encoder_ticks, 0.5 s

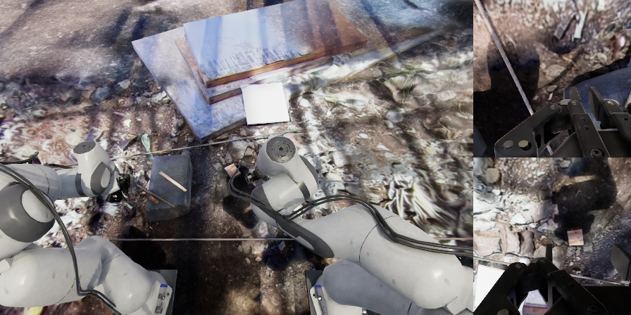R joints 16 -36 27 -155 7 141 11, 340 -80 359, 35 6 -94, -39 92 -8, 65. L joints -35 -16 62 -158 25 145 113, 348 487 172, -3 -3 -100, 94 -34 -2, 18. Camera -151 -15 1181, 57 3 -82, 1 -100 -2
2227,1643,2353,282,2124,3650,2176,65,1645,1867,2753,249,2329,3697,3332,18

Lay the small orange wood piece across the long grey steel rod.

2227,1644,2353,282,2124,3650,2176,66,1411,2045,2835,341,2033,3732,3561,36
